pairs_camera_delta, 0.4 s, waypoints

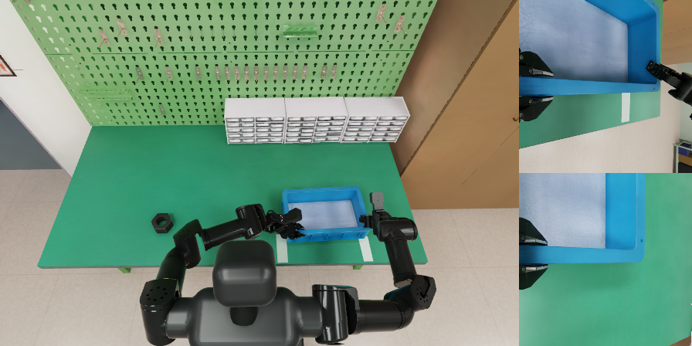R 491 209 1446, -3 1 100, 100 -5 3, 21. L 192 268 1399, 77 33 55, 6 82 -57, 22. Camera 1403, 0 -57 -82

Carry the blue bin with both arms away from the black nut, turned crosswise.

R: position x=+2 y=+4 z=+5 rotation rx=+0.0 ry=+0.3 rz=+0.5 grip=+40 | L: position x=+3 y=+3 z=+6 rotation rx=+0.0 ry=+0.3 rz=+0.4 grip=+39
